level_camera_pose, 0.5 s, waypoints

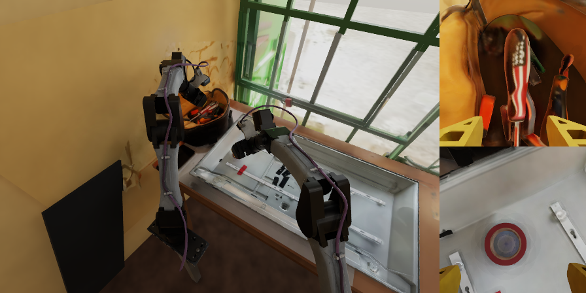R 104 626 556, -32 79 53, 85 -1 52, 79. L -92 544 762, 38 82 43, 73 2 -69, 45. Camera 722, 0 75 66, 100 0 0
R526657389468579553585499552079 L477636440538582543573502431045

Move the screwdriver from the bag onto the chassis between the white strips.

R524657390467577554585500552078 L478638441541582541571500430045
